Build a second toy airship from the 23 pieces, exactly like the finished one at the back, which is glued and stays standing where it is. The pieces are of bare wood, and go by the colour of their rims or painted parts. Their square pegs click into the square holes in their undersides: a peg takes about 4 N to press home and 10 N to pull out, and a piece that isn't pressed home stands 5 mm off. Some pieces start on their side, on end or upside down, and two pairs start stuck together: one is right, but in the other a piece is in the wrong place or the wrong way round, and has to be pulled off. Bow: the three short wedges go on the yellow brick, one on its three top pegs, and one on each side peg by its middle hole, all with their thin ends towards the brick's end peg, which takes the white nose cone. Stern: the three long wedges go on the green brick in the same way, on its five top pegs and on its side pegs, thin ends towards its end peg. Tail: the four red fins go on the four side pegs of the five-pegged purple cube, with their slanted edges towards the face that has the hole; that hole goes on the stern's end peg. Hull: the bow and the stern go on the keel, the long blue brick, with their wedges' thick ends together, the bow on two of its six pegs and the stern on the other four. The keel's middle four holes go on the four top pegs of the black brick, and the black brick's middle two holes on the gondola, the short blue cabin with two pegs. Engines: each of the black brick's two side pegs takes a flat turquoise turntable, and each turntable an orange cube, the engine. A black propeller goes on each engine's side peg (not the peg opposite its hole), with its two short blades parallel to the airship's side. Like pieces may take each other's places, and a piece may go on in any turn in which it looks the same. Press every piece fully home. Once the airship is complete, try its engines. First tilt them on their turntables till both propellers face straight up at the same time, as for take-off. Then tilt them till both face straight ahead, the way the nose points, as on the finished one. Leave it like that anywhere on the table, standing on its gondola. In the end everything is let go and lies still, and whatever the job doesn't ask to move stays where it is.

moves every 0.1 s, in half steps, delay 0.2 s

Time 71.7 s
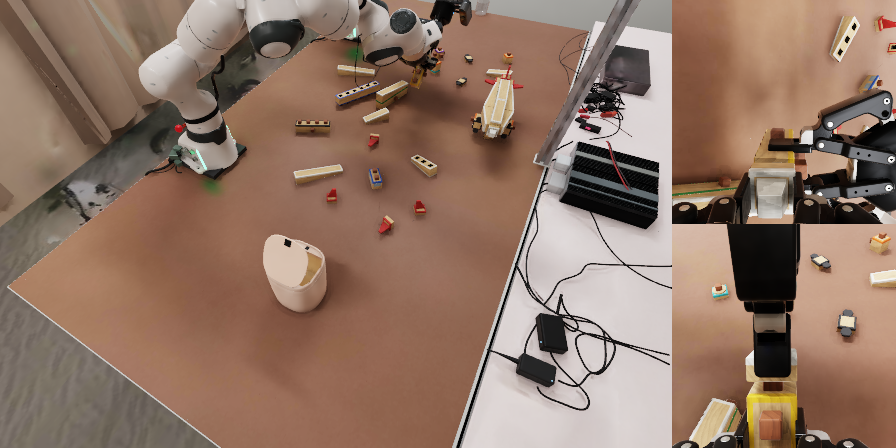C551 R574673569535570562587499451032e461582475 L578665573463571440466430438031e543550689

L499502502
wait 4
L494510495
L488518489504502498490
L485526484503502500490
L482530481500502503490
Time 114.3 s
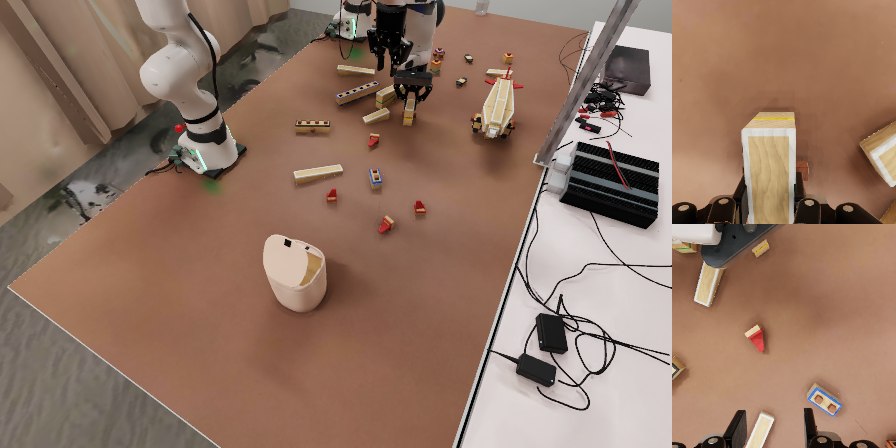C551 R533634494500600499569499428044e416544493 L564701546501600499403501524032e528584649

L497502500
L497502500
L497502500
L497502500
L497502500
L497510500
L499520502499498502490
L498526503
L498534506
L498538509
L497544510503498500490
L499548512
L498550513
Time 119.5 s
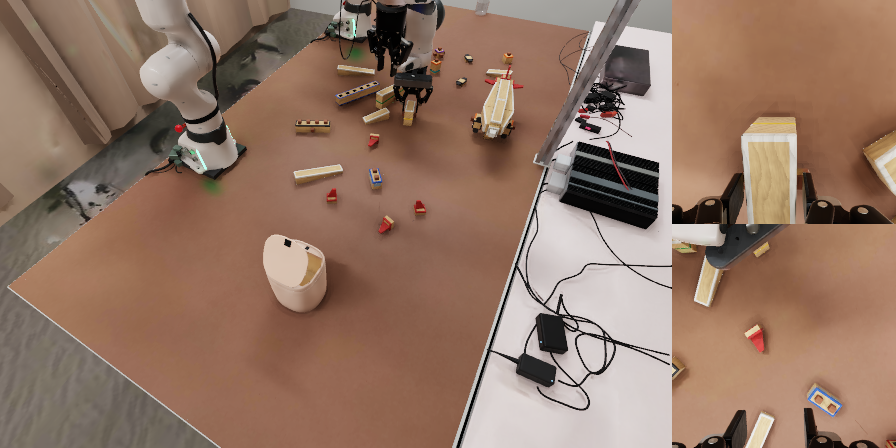C551 R533634494500600499569499428044e416544493 L564702545500600498403501524045e529585649

L500472507
L500438510
L500410510
R496506515500500500505 L513380532
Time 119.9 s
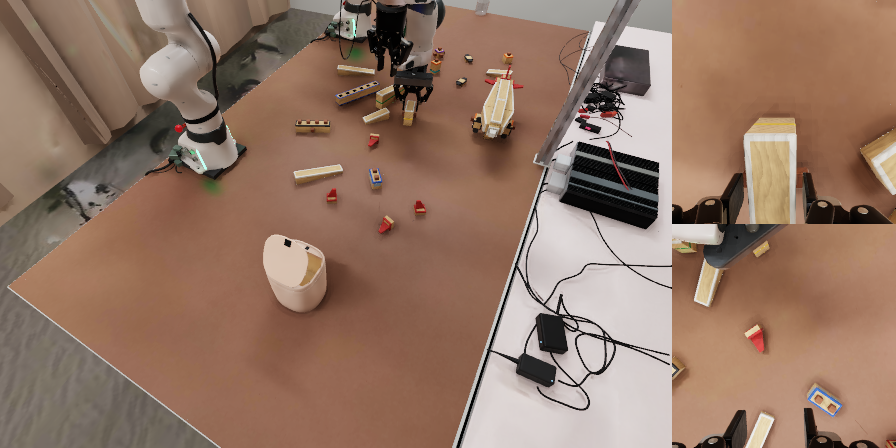C551 R533634494500600499569499428044e416544493 L564700544500600498403500524045e529584650

R491512528500500500505 L528360556
R479526562500502500500 L544362591
R467536590500506500500 L553372620
R451546628501510498500 L550396627
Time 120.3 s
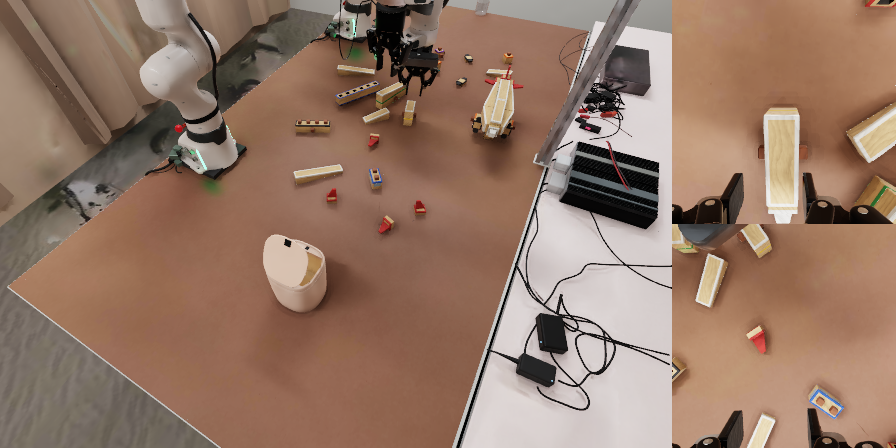C551 R533635496500600499570499428049e416544493 L566683546499600497403500523045e530575655

R439550652501514498500 L542414624
R428548666501516498500 L527440598
R424546668501518498500 L515460574
R424544665501518498500 L505482546
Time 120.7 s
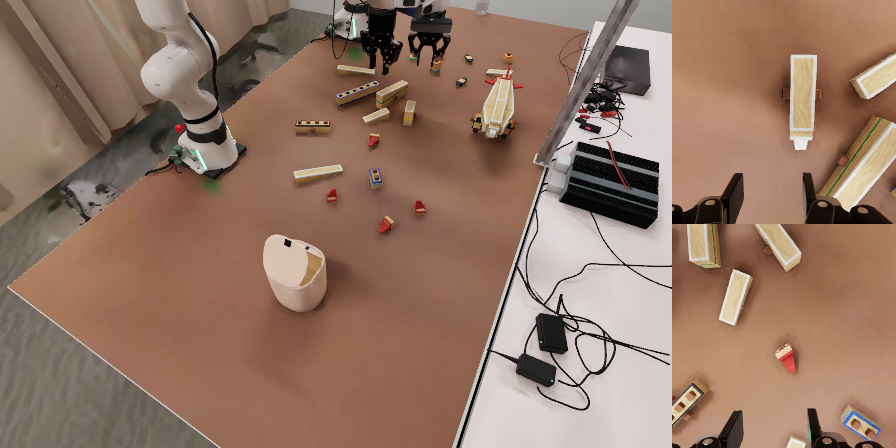C551 R528644514500600499567499426049e415544496 L575665560499600497403500522045e531562667

R426544662501520498500 L503498530504502495500
R431548658501520498500 L503506520504502495500
R434554658503520500500 L502508514504502495500
R442568654503518500500 L504506511504502495500
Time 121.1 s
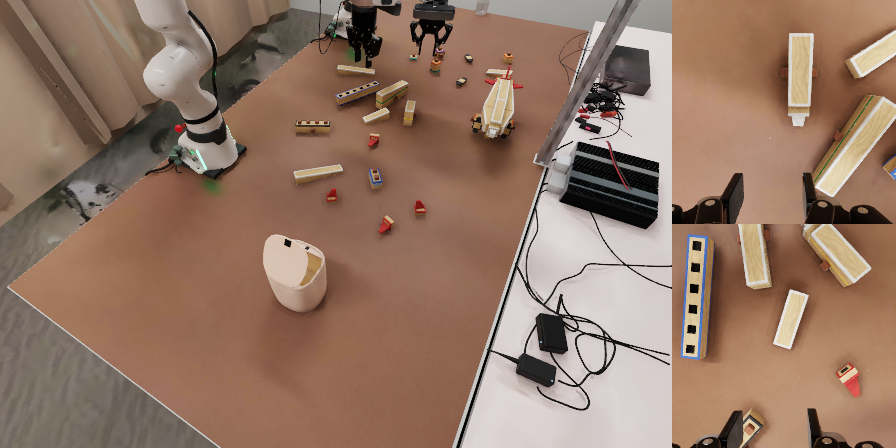C551 R518652541500600499562499421049e413544501 L576660566498600497403498522045e532557673

R449582652502518501500 L503504510502502494500
R464598621502516501500 L502502507
R476608592500512503500 L499500504
R492598554502508504500
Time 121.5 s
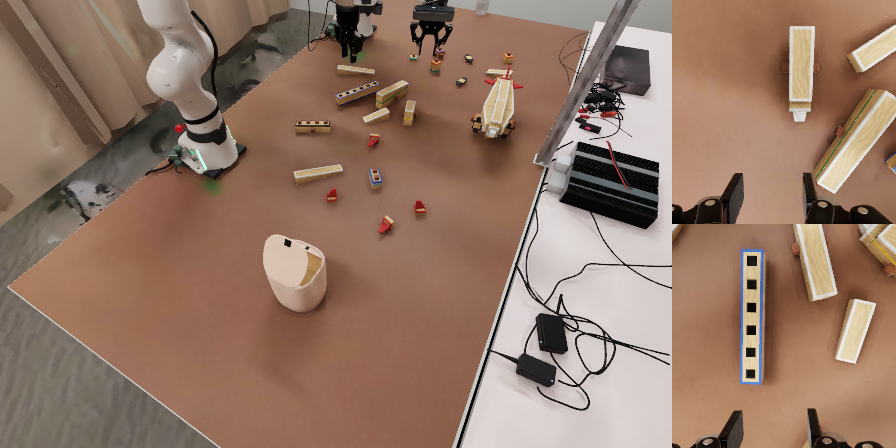C551 R507661564502600499555498416049e416545503 L577661567499600499403499523045e532557673

R502582527502506504500
R508556509
R512534501
R509516502
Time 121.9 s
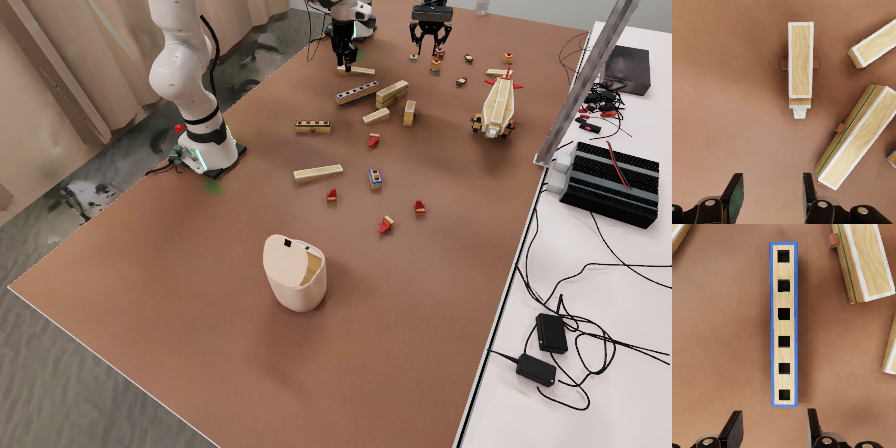C551 R504675573500600500552500415049e427549504 L576661568500600499403500524045e531557673

R508504503
R505500504
R505500504
R506500502
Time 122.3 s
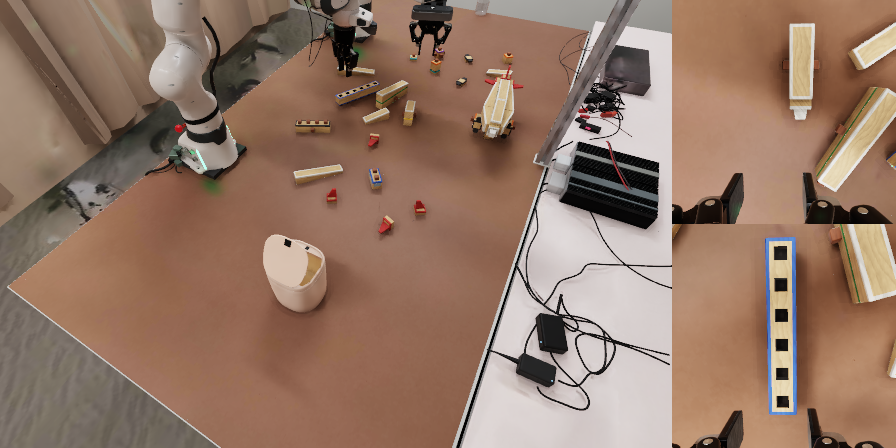C551 R504678573499600501552501415049e430550504 L576661568500600498403501523045e531556674

R506500502
R506500502
R505498504
R505498504
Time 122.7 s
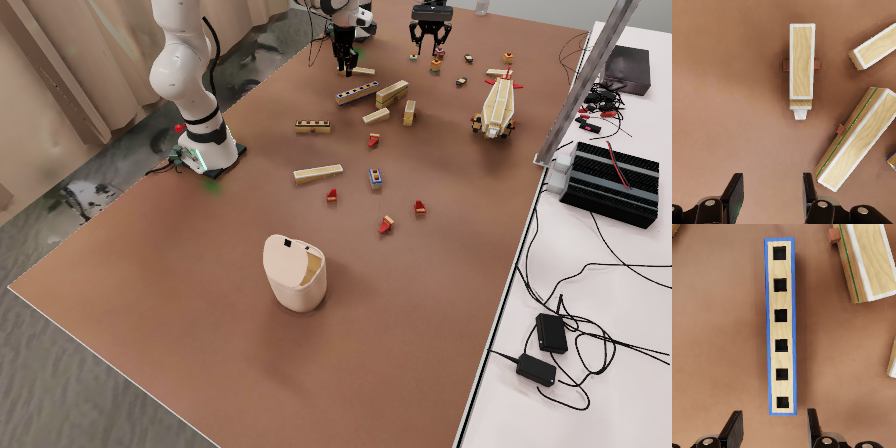C551 R505679573500600500551500414049e430550504 L576661568500600498403501523045e531556674

R504498501
hold
hold
hold
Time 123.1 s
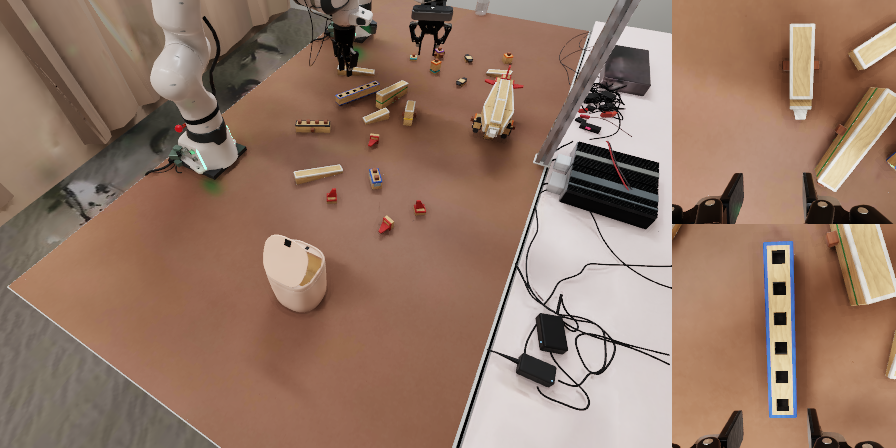C551 R505678573501600500551499414049e430551504 L576661568500600498403501523045e531556674

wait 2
R505508504
R511516508
R532534521
R549552532
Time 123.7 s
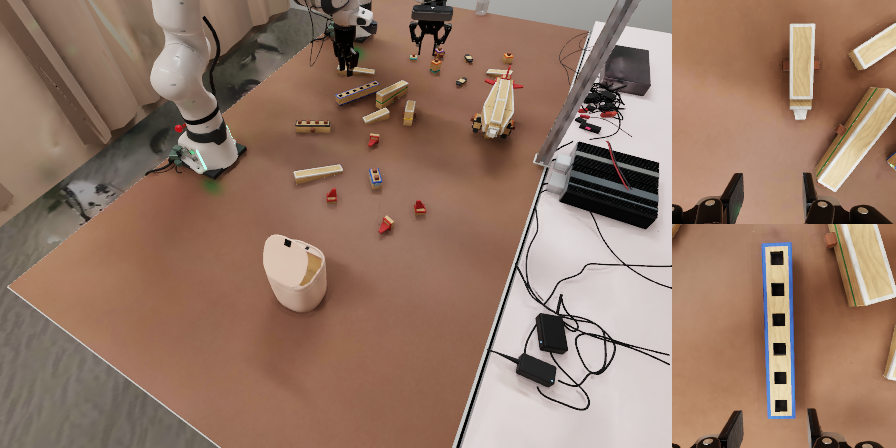C551 R506678573501600500551499414049e431551505 L576661568500600498403501523045e531556674

R563580542
R568604549
R552610541
R533606532
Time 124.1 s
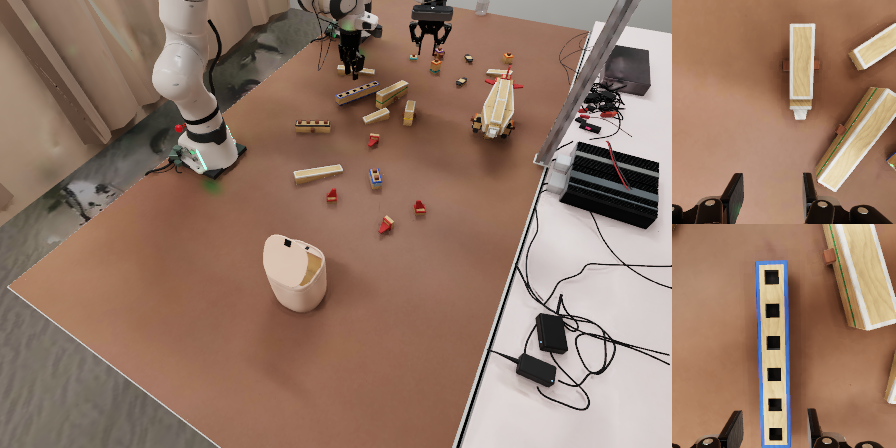C551 R512685576502600498551497414049e438556506 L576661568500600498403501523045e531556674

R519580522
R509552514
R507526510
R506514509
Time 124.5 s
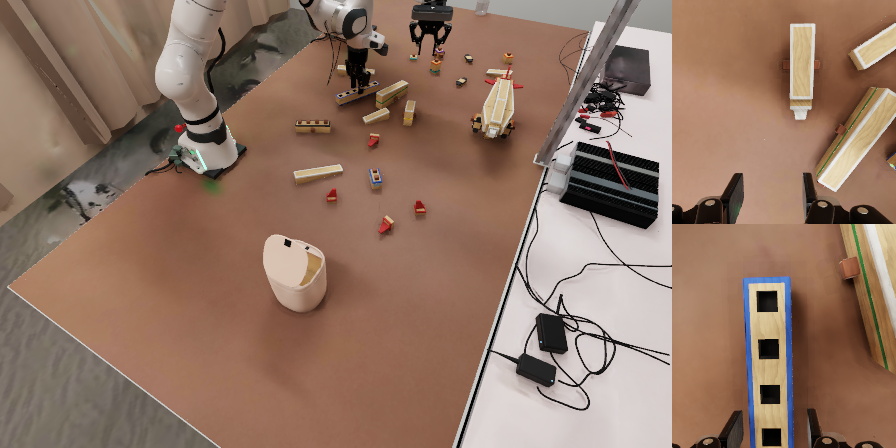C551 R516702579499600498551499414049e450567509 L576661568500600498403501523045e531556674

R506504509
R504500508
R504498508
R505496506
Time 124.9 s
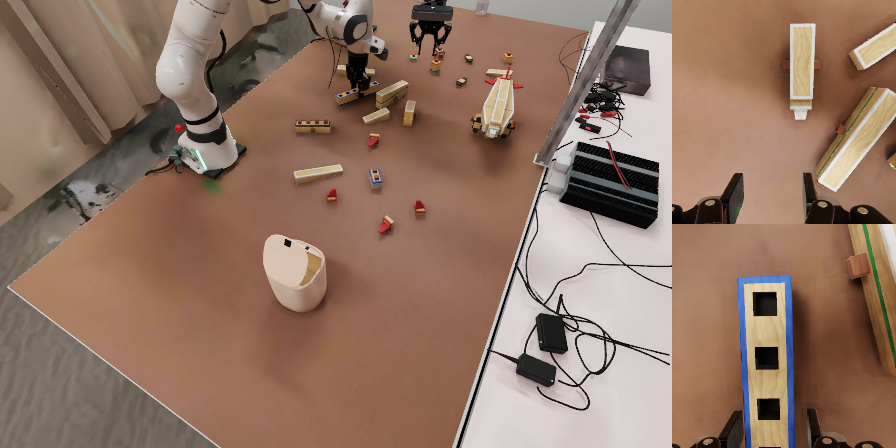C551 R517705579499600498551499414049e452569510 L576661568500600498403501523045e531556674

R505496506
R505496506
R502498504
hold
hold
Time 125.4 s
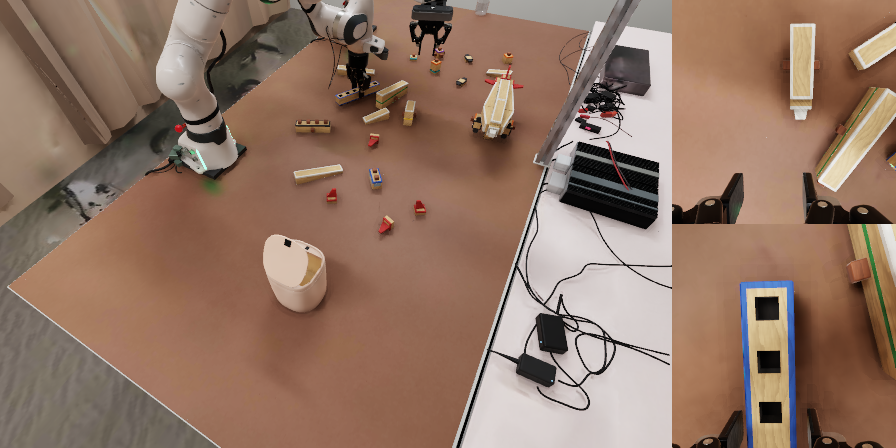C551 R517705580500600499551499414049e452569510 L576661568500600498403501523045e531556674

hold
hold
hold
R498500499500500500460 L504490508496500502505
R498500499500500500460 L508480516491500506505
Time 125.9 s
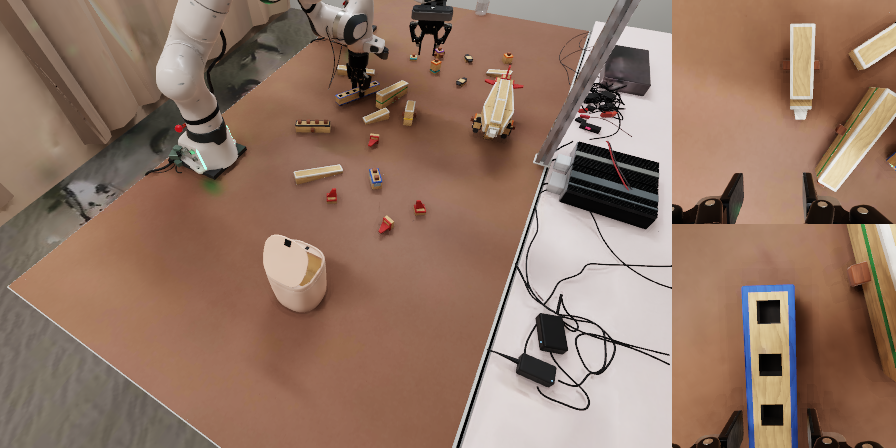C551 R517705580500600500551500414049e452569510 L576661568500600498403501523045e531556674

R498500499500500500460 L512468527474500515500
R498500499500500500467 L510458540457502528500
R498500499500500500467 L507448558439502542500
R498500499500500500467 L506442572427500548500
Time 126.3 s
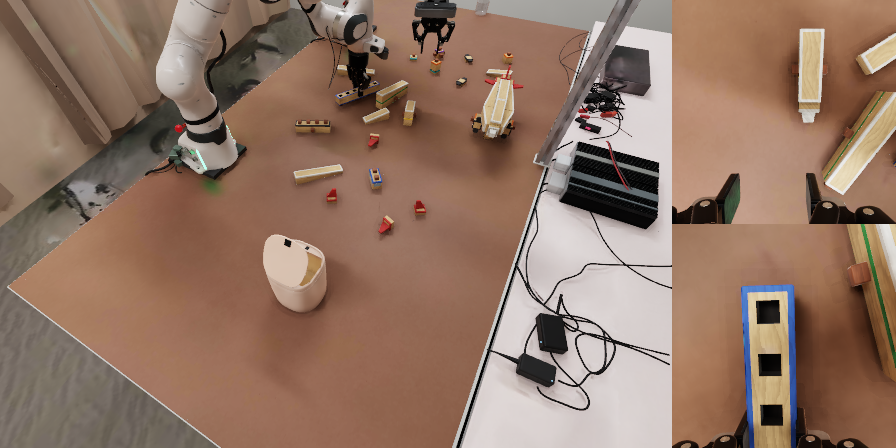C551 R517705580500600500551500414032e452569510 L579659567499600492403501523050e532555676

R498482499 L502438577424500548500
R498466499 L495438576424500545500
R491428486 L491438568421498546500
R483392472 L494436561419498544500
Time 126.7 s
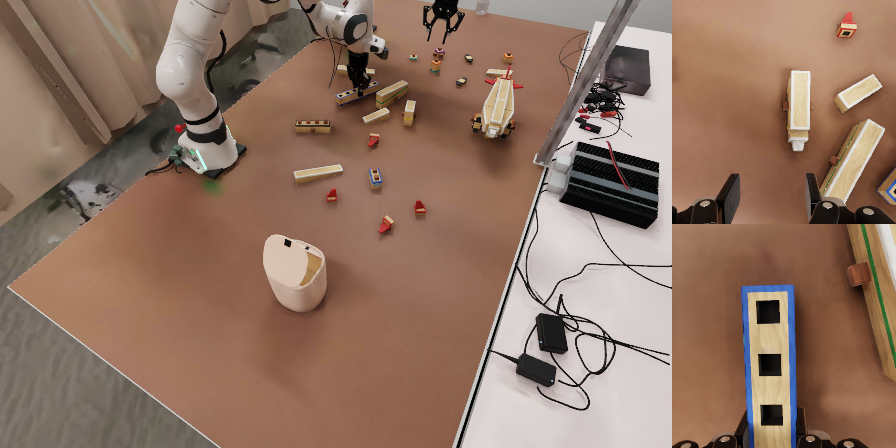C551 R517704581500600500551500414032e452569509 L584652573477589459404487525050e536548690

R462358437506500499490 L495434556417500548500
R443338400511496496490 L500428553414500548500
R435338374519492492490 L506422545411498548500
R436348362523492482490 L511422536411496548500
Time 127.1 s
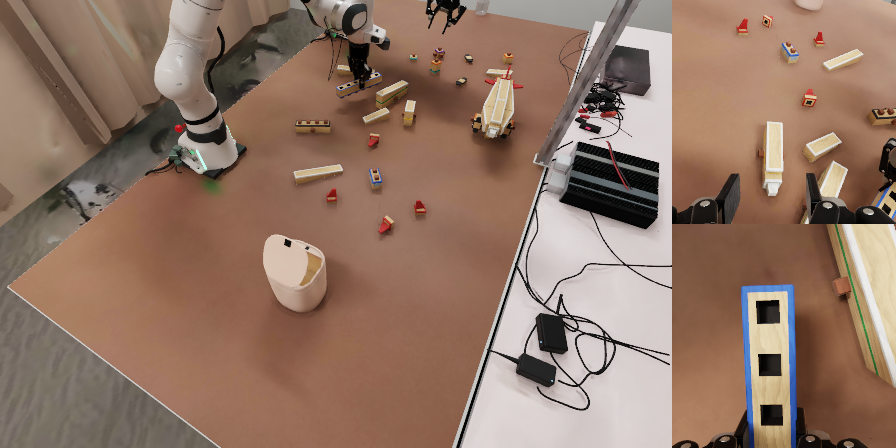C551 R518693579502600503550502413032e445562507 L585646582459558430409474532050e540545700

R447372370524492478490 L502438504426494539500
R457394380521492476490 L494456471440494530500
R470396393523492472490 L486474449462494517500
R483390402530492470490 L482482441477496508500
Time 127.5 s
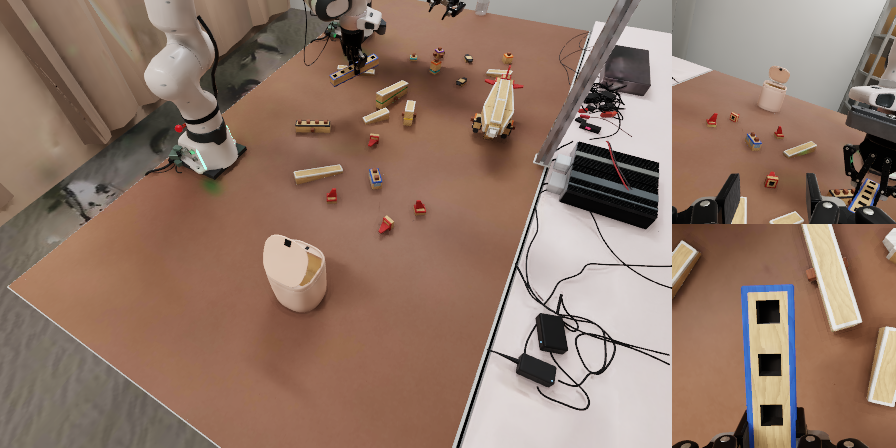C551 R513671565507598520552513416032e421547501 L584636588449514415417467544050e545547699

R504370401539490464490 L487482450486496502500
R517352398547490460490 L496476459487496500500
R542340411555488456490 L504478471490494500500
R560334427560486453490 L508482479490494500500
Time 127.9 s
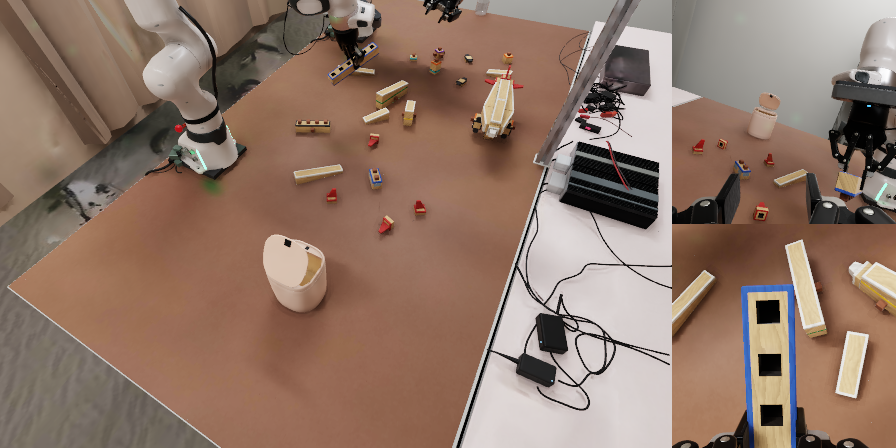C551 R513656549520591537556520419032e398542505 L580636582449504414419467547050e547549693

R594350461566484449490 L510486483493492500500
R626366489570484447490 L510486483493494500500
R659402534571486446490 L510486483493494500500
R686436565571486446490 L510486483493494500500
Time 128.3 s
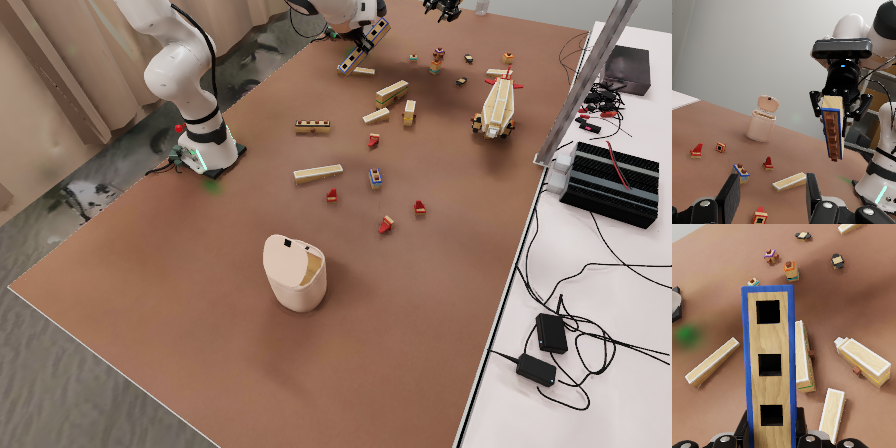C551 R522634534537570562564529429032e391542501 L580635581448503414419467548050e547549693

R692484597567488448490 L508490486493494500500
R692516617564490448490 L506496492496496499500
R680540630555492454490 L507502498
R668550636547496458490 L506502502
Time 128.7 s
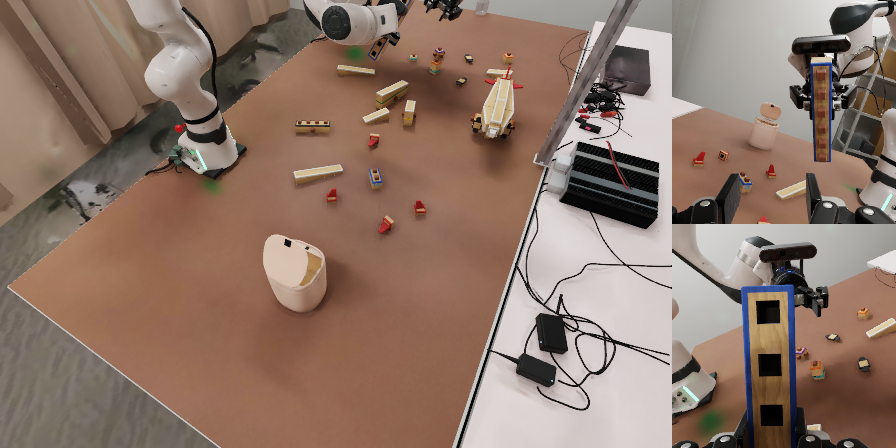C551 R543625542547534581575534443032e409543495 L580633579450500413418468547050e547549693

R647546630535498466490 L506502502
R629536622525500474490 L504500501
R603510592518502479490
R584488568513504482490
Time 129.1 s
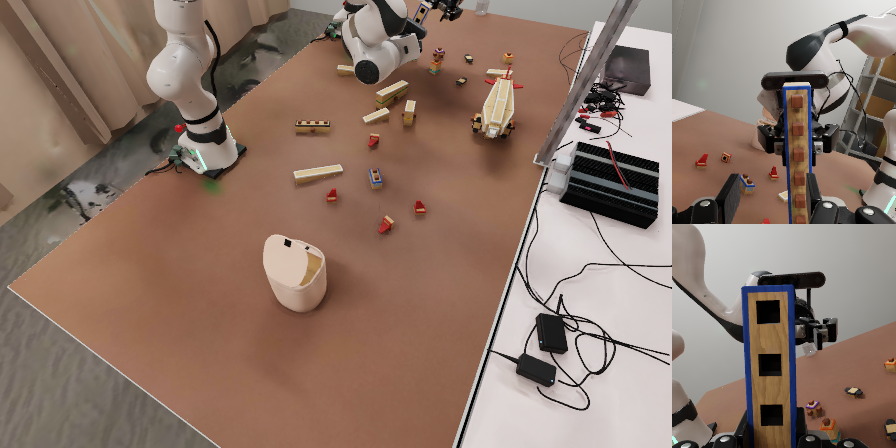C551 R562638561547510588581534453032e438555492 L581633579451500413417469547050e547550693

R566472542509506484490
R552464527505508486490
R541462516505508486490
R533464510504508488490
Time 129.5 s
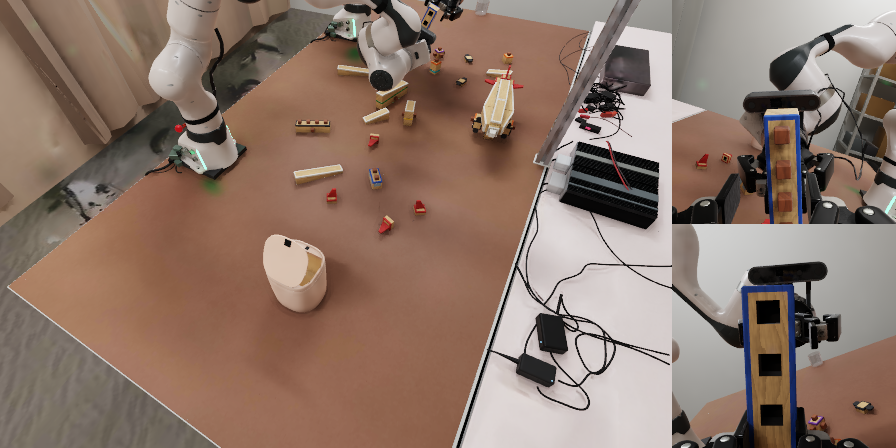C551 R570643572545504589583534456032e450564493 L581633579451500413417469547050e547550693

R528468506506508489490
R528470503506508489490
R525470504506508489490
R525472504506506489490
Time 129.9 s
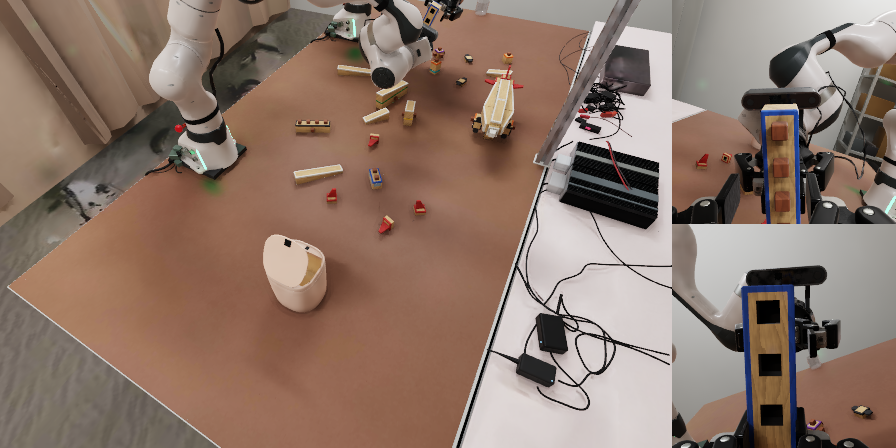C551 R571642573546504589583533455032e450564494 L581633579451500413417469546050e547550693

R522476504504504491490
R516486502502504494490
R510494500
R504500498
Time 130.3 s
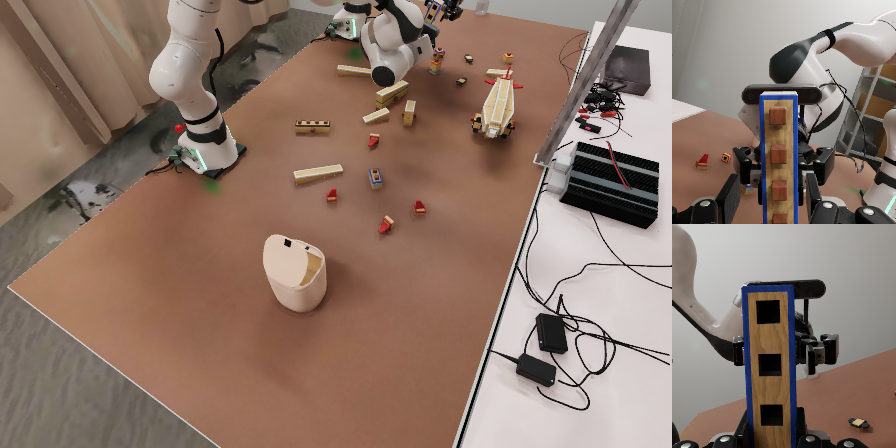C551 R574639573548501588583531454032e450565494 L581633579451500413417469546050e547550693

hold
hold
hold
hold
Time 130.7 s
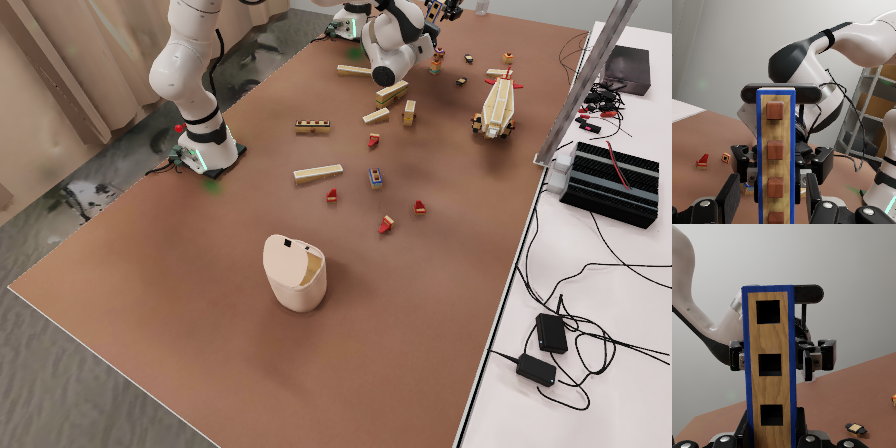C551 R575639573549500587583530453032e451565494 L581633579451500413417469546050e547550693

hold
L493500490499502502500
L487502478496502502500
L479500464
L474500455
L474500455
L474502458
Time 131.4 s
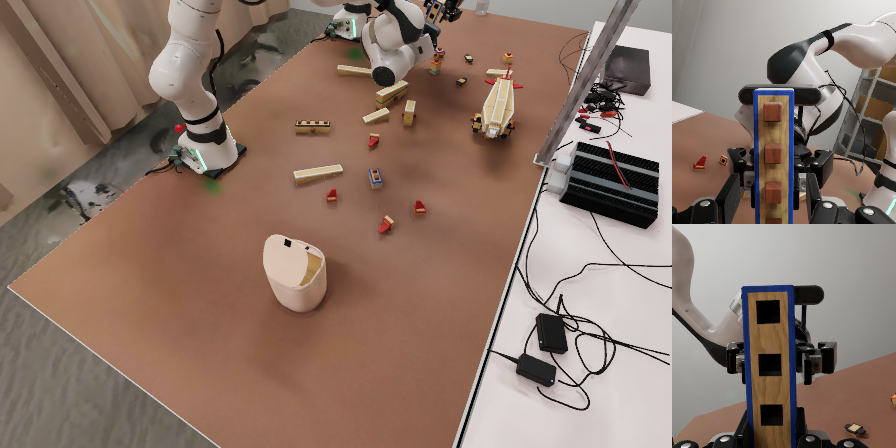C551 R575638573549500587583530453032e451565494 L580633576451499413418468547050e547550691

L480502467
L483500472
L490500483
L494500491
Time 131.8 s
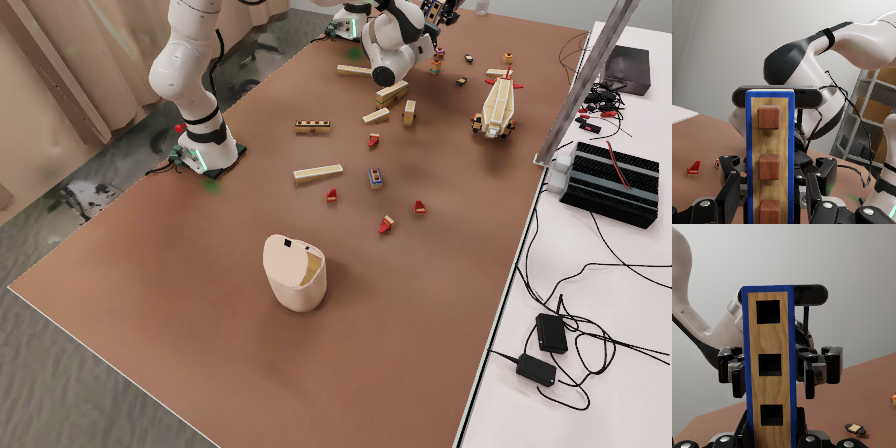C551 R575638573549500587583530453032e451565494 L576633571450498413418468548050e547551689

L496500495
L498500496
L498500496
L498500496
L498500496
L497500498
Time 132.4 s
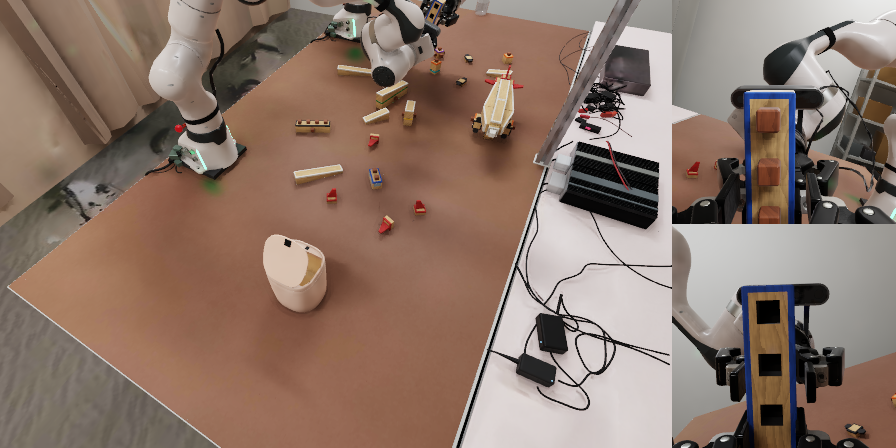C551 R575638573549500587583530453032e451565494 L576633569450498413418468548050e547551688

hold
hold
hold
hold
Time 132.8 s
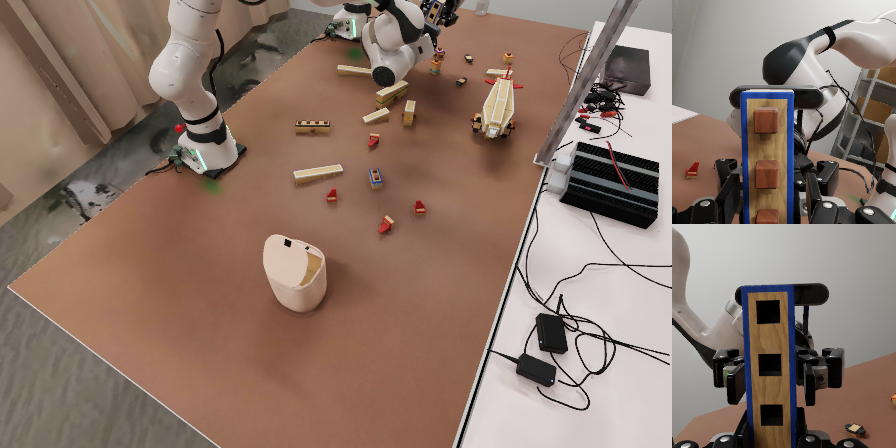C551 R575638573549500587583530453032e451565494 L575633569450498413418469548050e546551688

hold
hold
hold
hold
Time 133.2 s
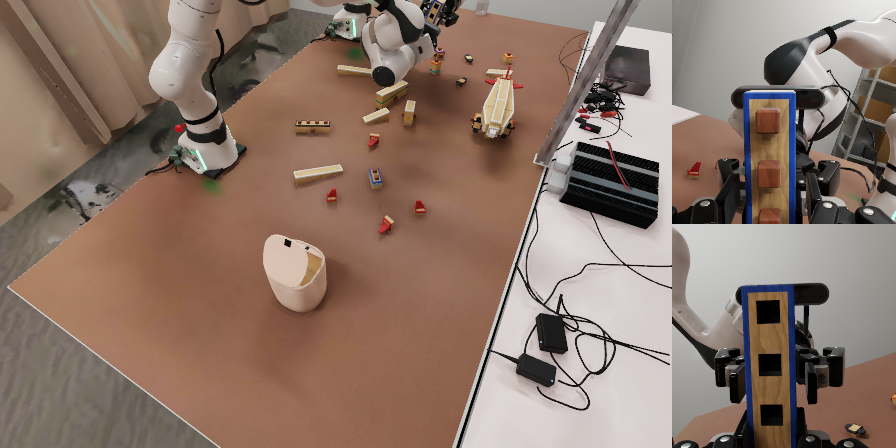C551 R575638573549500587583530453032e451565494 L575633569450498413418469548050e546551688

L499500502500500500460
L499500502500500500460
L499500502500500500460
L499500502500500500468
L499500502500500500468
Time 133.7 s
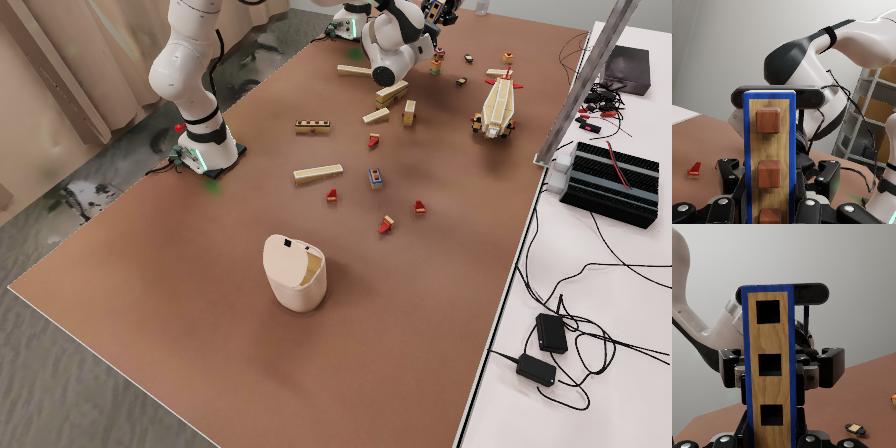C551 R575638573549500587583530453032e451565494 L575633569450498413418469548033e546551688

L499500502500500500468
hold
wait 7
R499500502500498500514
R499500502500498500512
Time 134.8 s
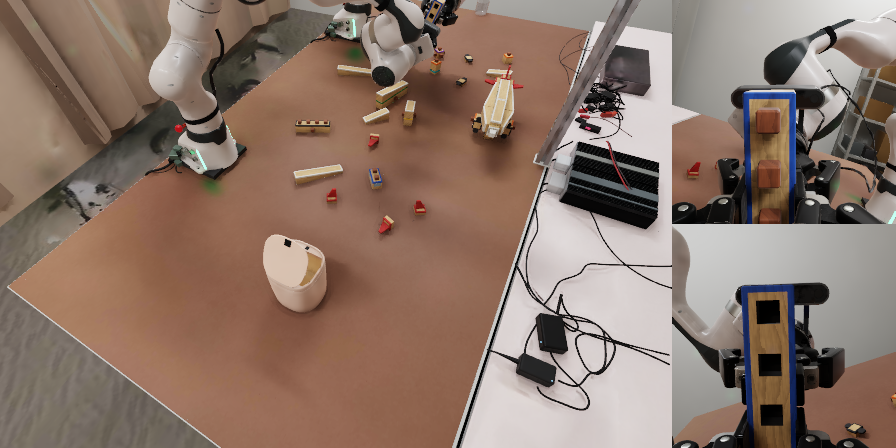C551 R575638573549500587583530453032e451565494 L575633569450498413418469548032e546551688

R499500502500498500512
R499500502500498500506
hold
R499504502
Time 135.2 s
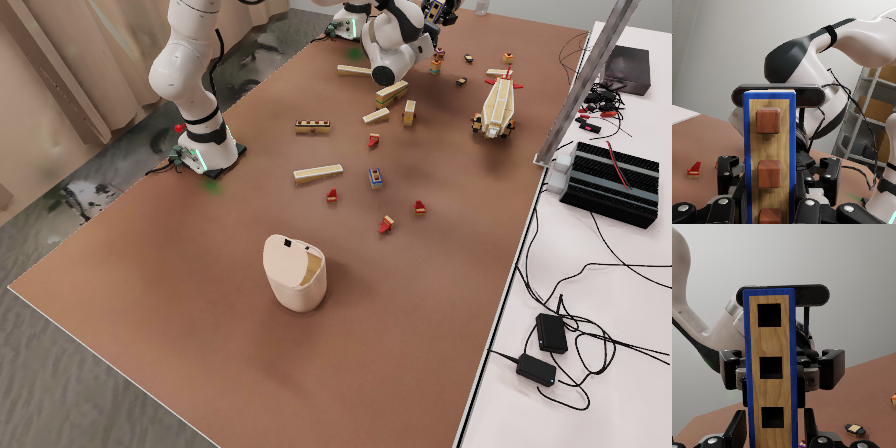C551 R575638573549500587583530453045e450565494 L575633569450498413418469548032e546551688

R499504502
R499504502
R499504502
R500504500
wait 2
